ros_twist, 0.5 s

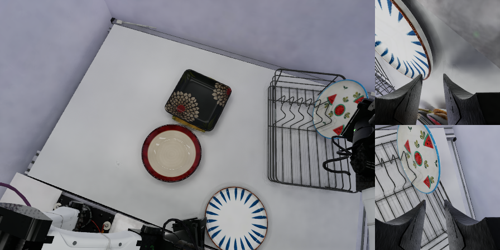R 474 -363 249, 77 -36 -53, -24 -93 28, 26. L 109 -60 37, 24 -52 -82, -32 76 -57, 30. Camera 155 -5 774, 31 11 -94, 33 -94 0

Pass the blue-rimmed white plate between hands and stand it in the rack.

right_twist: {linear: {x: 0.000, y: 0.000, z: 0.000}, angular: {x: 0.00, y: 0.00, z: 0.00}}
right_gripper: {position: 0.026}
left_twist: {linear: {x: 0.006, y: -0.019, z: -0.030}, angular: {x: -0.01, y: -0.01, z: 0.00}}
left_gripper: {position: 0.030}
